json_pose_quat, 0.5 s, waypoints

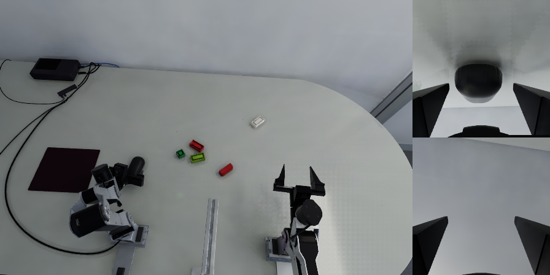R 242 -305 208, 100 -8 -1, 8 99 -15, 88. L 259 347 26, 75 -11 -66, 16 99 1, 88. Camera -122 13 955, 53 2 -85, 8 -100 2
{"right": {"position": [0.242, -0.305, 0.208], "rotation": [0.700, -0.022, 0.709, -0.081], "gripper": 0.088}, "left": {"position": [0.259, 0.347, 0.026], "rotation": [0.413, 0.077, 0.907, -0.028], "gripper": 0.088}}

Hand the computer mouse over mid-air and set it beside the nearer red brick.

{"left": {"position": [0.260, 0.344, 0.018], "rotation": [0.408, 0.077, 0.909, -0.032], "gripper": 0.018}}
